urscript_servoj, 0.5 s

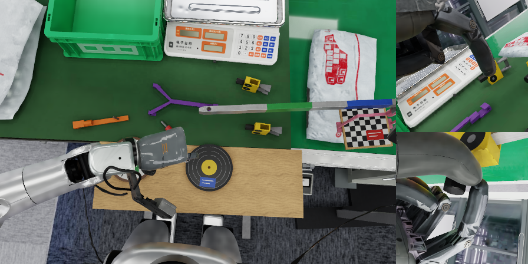R joints -15 -45 -12 -101 39 33 -21, 436 -420 329, 43 30 -85, 90 -9 42, 0, tips 59 148 87, 64 132 127, 26 100 80, 22 99 84, 8 124 87. L joints -39 24 -70 -97 -62 -15 -12, 296 28 150, 22 -31 -93, -30 88 -36, 67, tips 47 -114 134, 25 -157 151, -11 -109 87, -17 -112 85, -26 -133 88. Camera 209 -22 908, 20 2 -98, 9 -100 0
servoj([-0.2684, -0.7899, -0.2063, -1.7583, 0.6737, 0.5798, -0.3617]) # right
rq_move(255) # right
set_thumb([0.059, 0.148, 0.087]) # right
set_index([0.064, 0.132, 0.127]) # right
set_middle([0.026, 0.100, 0.080]) # right
set_ring([0.022, 0.099, 0.084]) # right
set_little([0.008, 0.124, 0.087]) # right
servoj([-0.6748, 0.4189, -1.2156, -1.6962, -1.0786, -0.2650, -0.2061]) # left
rq_move(94) # left
set_thumb([0.047, -0.114, 0.134]) # left
set_index([0.025, -0.157, 0.151]) # left
set_middle([-0.011, -0.109, 0.087]) # left
set_ring([-0.017, -0.112, 0.085]) # left
set_little([-0.026, -0.133, 0.088]) # left

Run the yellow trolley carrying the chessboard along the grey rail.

servoj([-0.2771, -0.8858, -0.2010, -1.6071, 0.6320, 0.4964, -0.4065]) # right
rq_move(87) # left
set_thumb([0.047, -0.114, 0.133]) # left
set_index([0.025, -0.156, 0.151]) # left
